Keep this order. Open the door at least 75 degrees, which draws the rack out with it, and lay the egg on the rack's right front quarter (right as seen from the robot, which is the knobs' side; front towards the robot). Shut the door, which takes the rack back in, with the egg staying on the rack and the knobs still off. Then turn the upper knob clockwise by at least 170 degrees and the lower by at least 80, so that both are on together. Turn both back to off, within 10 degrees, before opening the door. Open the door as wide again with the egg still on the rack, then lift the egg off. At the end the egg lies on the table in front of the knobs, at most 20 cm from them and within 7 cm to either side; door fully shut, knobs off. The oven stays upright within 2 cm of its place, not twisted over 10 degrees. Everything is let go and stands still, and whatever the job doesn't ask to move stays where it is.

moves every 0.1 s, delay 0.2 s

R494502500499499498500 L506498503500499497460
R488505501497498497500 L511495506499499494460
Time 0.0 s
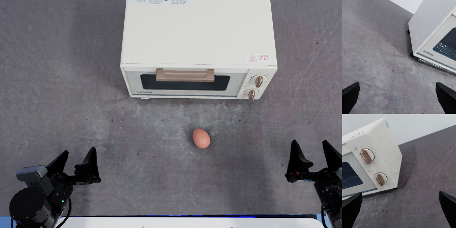C569 R575675301483520597592539508088 L444685299524533591587451495088

R477510502494496493500 L522488513499496487460
R469512502492495491500 L530481518500494481478
R459513503490493488500 L539473524501491474491
R454514504489493487500 L543468529501489469500
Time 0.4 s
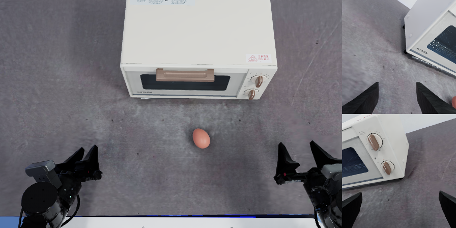C569 R567680301477528593593534513088 L451685301528535590582443497040

R448516505488492486500 L549465531500489465500
R445516505488491486500 L552464532500489463500
R445516505488490487500 L552466531499489463500
R446517504488490487500 L550469529499490464500
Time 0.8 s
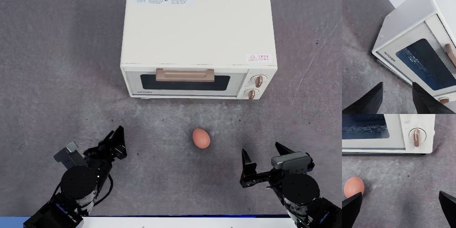C569 R548688301472549582596517523088 L470676311530528591558419506035

R452516504489492489500 L543474525499491469500
R458515503490493490500 L538479522498493473500
R471512501492495492500 L526485516498495481500
R481510500494496494500 L518491511499496487500
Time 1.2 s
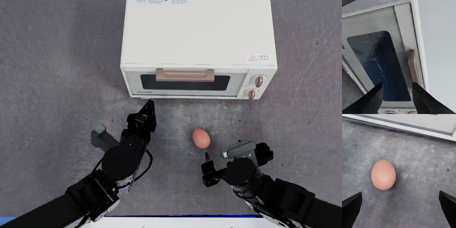C569 R527694302471566569594505534088 L489666321529518594520403512035

R492506500496499497500 L508497506499497494500
R497503500 L502500502
R500500500
L499502501
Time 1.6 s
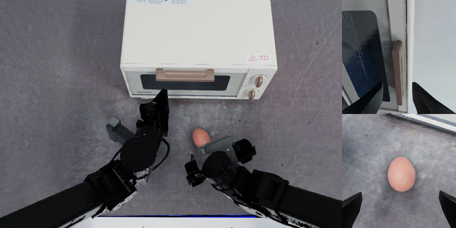C569 R521697302473572563592501538088 L496662325528514595504401514035

L499503501
L499503501
L499502500
L500502500
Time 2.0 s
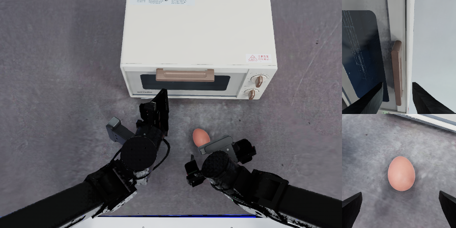C569 R521697302473573563592501538088 L496662325528514595504401514035

L500503500
L499503501
L499502501
L499502501
L499503500
R498505506500497500493 L500504508501499501500
R496510513501495500493 L501505515
R494515519501493500487 L503505522502500501500
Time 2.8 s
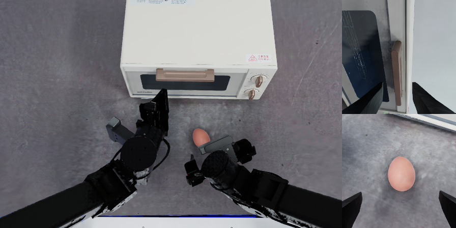C569 R521698303473573563592501538087 L496662325528514595503401513035

R493517521501493500490 L504503525503501501500
R493516518501495500486 L503503523
R492513514501497500489 L503502519
R493509511501498501493 L503502514
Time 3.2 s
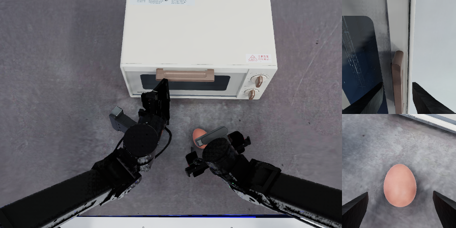C569 R519704309470574561590501544072 L496664333527512596503401512035

R494506509 L502503511
R497503505501499500486 L501503506500500501493
R498500503501500500493 L501503503500500501493
R499499502501500500486 L501503501500500502486
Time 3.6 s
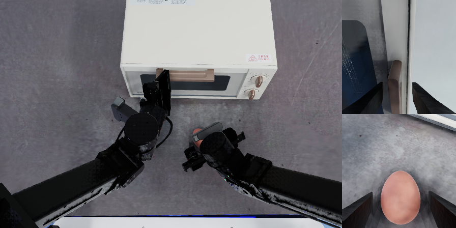C569 R517708312468573560589502545061 L497664338527511596502401511034

R500500501501500500486 L501502501500500502486
R500500501501500500486 L500502501500500502486
R500500501501500500486 L500502501500500502489
R501500500501500500486 L500500501500500501491
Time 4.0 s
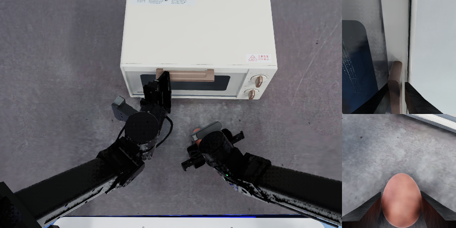C569 R516707313468573560589502545043 L497664338527511596503401511016

R501500500501500500493 L500500501501500501492
R501500500501500500493 L500500501501500501495
R501500500501500500493 L500500501501500501495
R500493501 L500501496
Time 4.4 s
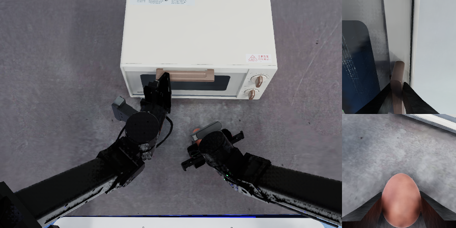C569 R516707313468573560589502545042 L497665338527512596503401511013

R500485501 L500502491502500500490
R502476496500501499490 L499504483503500500490
R505473491500503499490 L498507476504499500490
R515471479500511499490 L498509474503499499490
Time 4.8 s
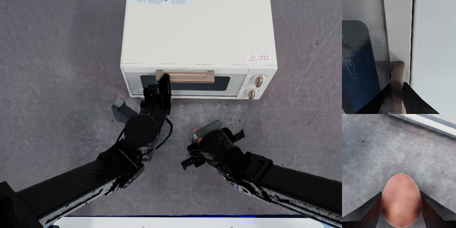C569 R516704313468573561589502545042 L497665336527510596503400509013

R522470471500519499490 L498510476502499499490
R527470466500525499490 L498512477502499500490
R530471466500529499490 L498514476502499500490
R528478473500526499490 L498513480
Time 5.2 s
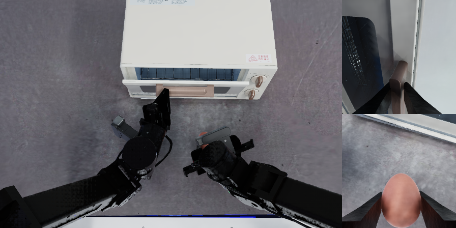C569 R520692304476573564594502533042 L496668328528505596501400505016

R524484480501521498490 L498511485501499501490
R515493490501512499490 L498507491501499501525
R509497497501506499490 L498505495500499501525
R505498501502503499490 L499503499500499501520
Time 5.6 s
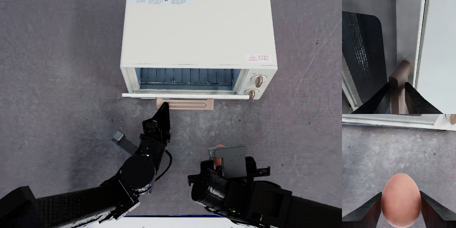C569 R527685295494573568600501507042 L496671321528502596500400502020

R503498502 L499504500
R502498502 L499504500
R502498502 L499504500
R503497502 L499504500
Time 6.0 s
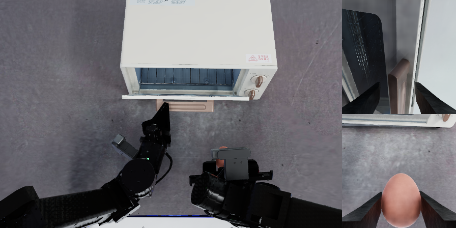C569 R528685294497573568600501504042 L496671320528501596499400501041

R503497502 L499504500
R503498502 L500504500
R502498502 L500504500
R502497502 L499503500
R503497502 L499502500
R503498502 L500502500
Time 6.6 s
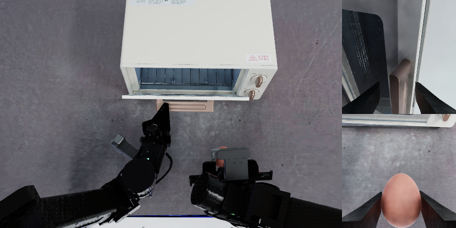C569 R528685294497573568600501504042 L496671321528501596500400501041

R503498502 L500502500
R503498502 L500502500
R503498502 L500502500
R503498502 L499502500
R503498502 L499502500
R502498501
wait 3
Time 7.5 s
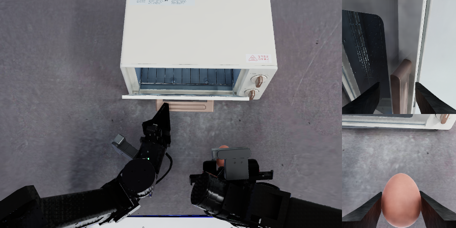C569 R529684294498572569600500503042 L496672321527502596501400502041

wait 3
R500498500 L494498499496500501500
R501496500 L488497498493500502500
R501492501 L480496497487500503500
R501489501 L475498497482501505500
R502486501 L477496500479501506500
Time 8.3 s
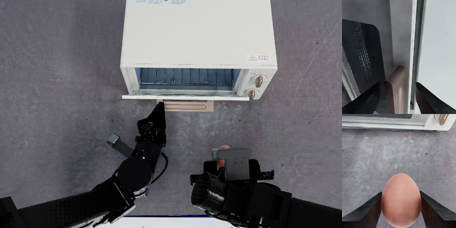C569 R529683294498572569600500503042 L493670320526507596502400507041

R503485502499501500490 L480497502477501507500
R503484503 L484497504474501508500
R503484503499501499490 L485497505473501508500
R503485504 L490504508476501506500
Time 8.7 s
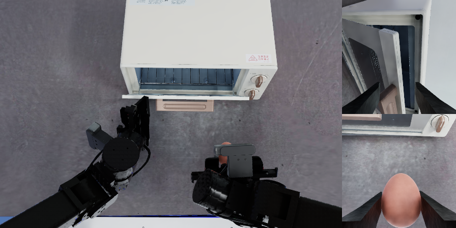C569 R529677295498572569600501502042 L484665321525531592509405530041

R503486505499501499490 L493512511479501505500
R501488507 L498520514483500504500
R500490509499501499490 L501520517487500503500
R499494513 L502516508492500501500
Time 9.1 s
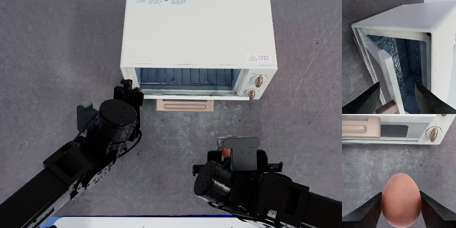C569 R530671297499572570600501500042 L480666325521557579517418555041

R498496516 L501509498496500500500
R495498520499500500490 L501508483
R493498522 L500511472
R493501524 L499515469
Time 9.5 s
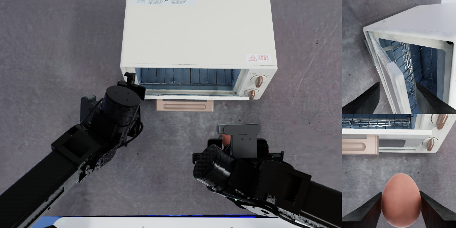C569 R530668302502572570600499498042 L480672326520565573519424563041

R493502525498499501490 L499518470
R492505525 L499523473501498499493
R491506524 L499525475502498498493
R491509523 L499527480502497498495
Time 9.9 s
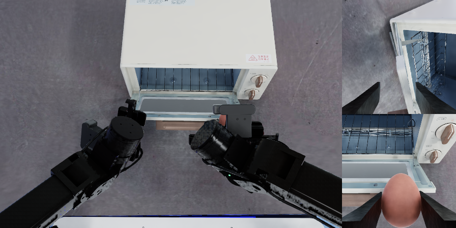C569 R529668312503572569600499497042 L480680314520567572521425563040

R491511523500499501490 L500523486504497497500
R491514524 L501520492504497496500
R491516524 L501520495503497497500
R491517524 L501518497502497498500
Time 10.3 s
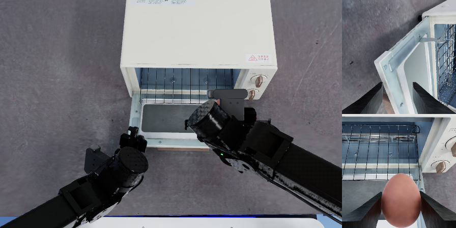C569 R527671320503572569600499497042 L479692304520567571522426563035

R491518524 L501515499502498498500
R493521524 L501509501502498497500
R494524524 L501506501501498498500
R496525521 L501502502
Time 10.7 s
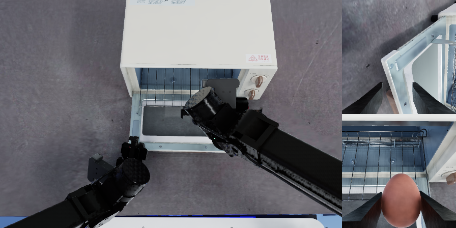C569 R525677328503572569600499496042 L479699303520566573521425563035

R497526518
R497520512 L500499502
R497516508
R496511505
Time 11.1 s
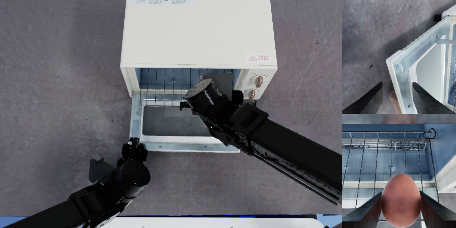C569 R525685335503572569600499496042 L479701303520566573520425563035

R497510503 L500499501
R498507501499499501524 L500499501
R498506501498499501524 L500499501
R498505500498499501517
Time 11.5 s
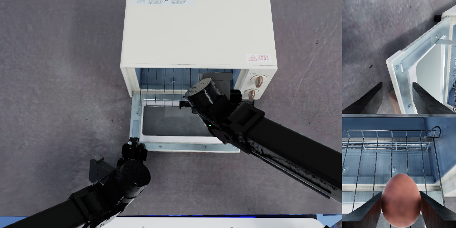C569 R525688338502572570600500497044 L479701303520565573519424562035

R498505500
R498504500
R498504500
R497504500
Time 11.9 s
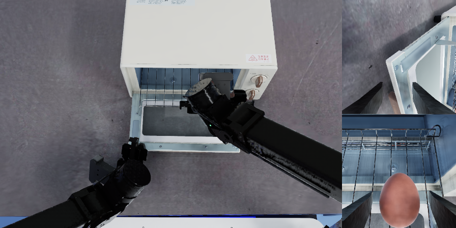C569 R525689338503572569600500497064 L479701303520565573519424562035

R497504500
R498504500
R498504500
R498504500
R498504500
R498504500
R498503500
R499502500
hold
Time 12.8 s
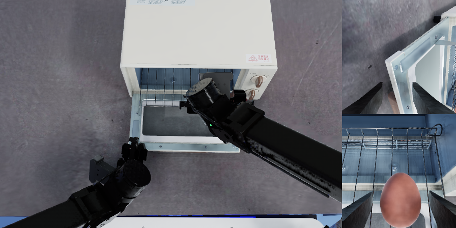C569 R525689338502573569600500497064 L479701303519565573518424562035

hold
R498498497
R497494493
R498487486
R498479482
R504474480502501500493 L500499502
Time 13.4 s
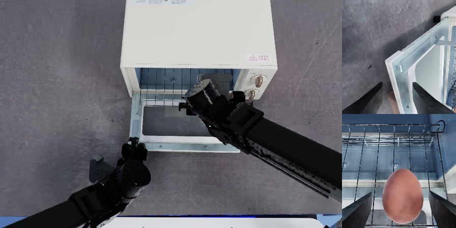C569 R524689336501574568600500498064 L479701303519565573518424562035

R509474480502501499493 L500498503
R519469478504498496486 L500495508
R526467475505496493486 L500492513
R530466476507493490486 L501483512
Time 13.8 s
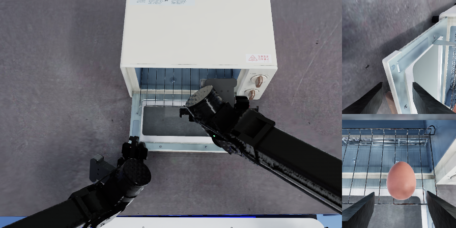C569 R525680329500572569600501499056 L479700304519565574518424562035

R531469479507492488486 L501471513
R529477484507490485489 L501457517504500499505
R526483488507488482494 L501448521506499498505
R524489492508484477500 L501444528507498498507
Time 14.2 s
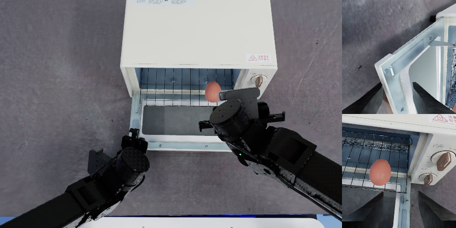C569 R535668321500566575599491508036 L479696305520570569521428566036

R524489494509482474500 L501444532507497498500
R524490496510480470500 L501449535506498498506
R522490498510479468500 L500459532503500500500
R518493500509479466500 L500468532
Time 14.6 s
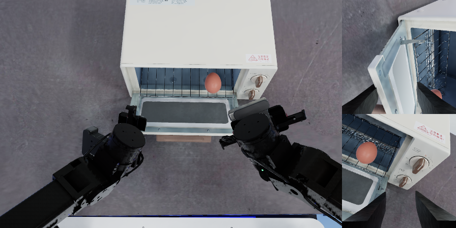C569 R544664317501559581589463525033 L480678314520566572518425564045

R515494501509480466500 L501472533
R510496502508481465500 L501476536
R507497503508482465500 L501481537
R505498504508483464500 L502487534
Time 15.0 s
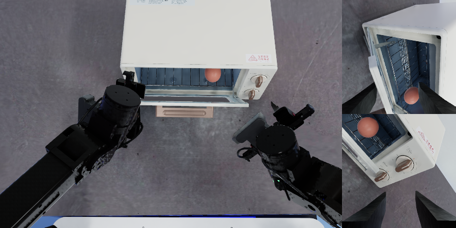C569 R551663317501549587558429539033 L480666327520565573517424563048

R504499505509484462500 L502491531
R502499506509484460500 L502497523
R501499506509484459500 L502500518
R500498507508485459500 L502502513
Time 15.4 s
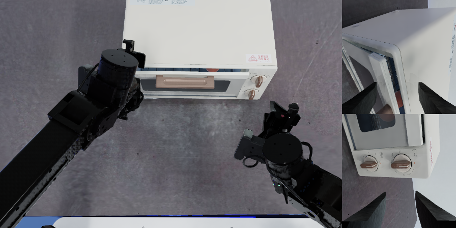C569 R552665318502540592510409540033 L481660341519565574517424562048

R500499507508486460500 L502502512
R500499507506487462500 L502502507
R499500506505488463500 L502501506
R496501507504488462500 L501500504
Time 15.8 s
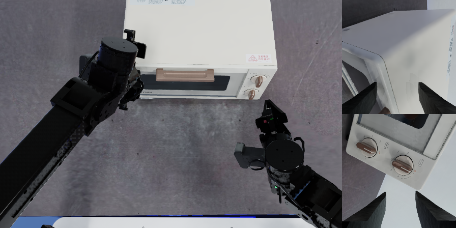C569 R553667320503531595457414529033 L481660345520566573518425564048

R495503508503488460500 L502500502503501499500
R494503509503488459500 L502501490505501498500
R494503509502489458500 L502501479507501498500
R493503509502490461500 L504499469509500498500
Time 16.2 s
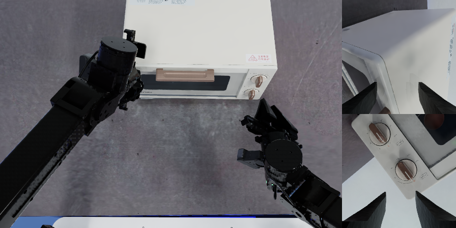C569 R552669323503526597418445517033 L481661344520565573518424563049

R494502508502491465500 L506496467512500496500
R496501505501493474500 L511498471514499495493
R497500503501495481500 L515499477517499494493
R498499502501497490500 L521499483523499492488
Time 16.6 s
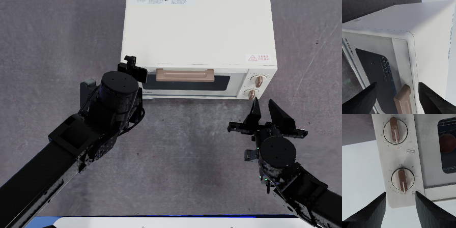C569 R550672326503523597401487506033 L482662332522556580517417554047

R498499501501499496500 L526498484528499490492
L523494489527499491495
L518491494523499492500
R499498499 L509491498514500495500
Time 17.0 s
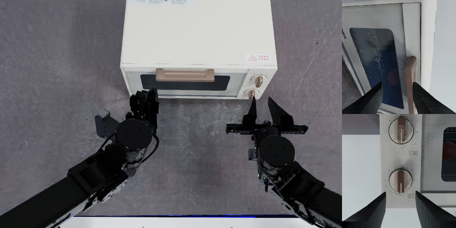C569 R550672327503522597400500503033 L491665325526531591510405529035

R499498499 L504493499506500498500
L501496500
hold
hold
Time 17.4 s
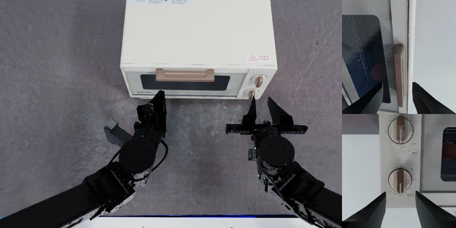C569 R550672327503522598400500503033 L494663324526515595504401514035

hold
hold
hold
R500502506
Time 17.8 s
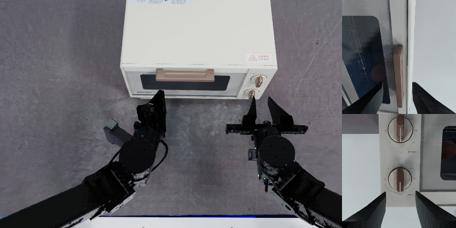C569 R550671326503522598400499503033 L494663324526515596504401514035

R500502511
R501502521
R501500527
R501500524
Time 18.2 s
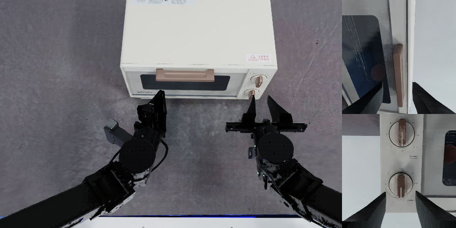C569 R550673329503523597400501503033 L494663324526515595504401514035

R500499519
R500498511501500501468
R500498505501500501468
R500498502501500501481
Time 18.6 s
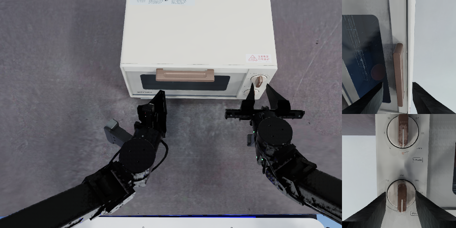C569 R550674336503523597400500503026 L494663324526515595504401514035

R500498502501500500490
R501498502501500500490
R501498502501500501490
R501498502501503512490
R501498502501505522490
R501498502502509540490
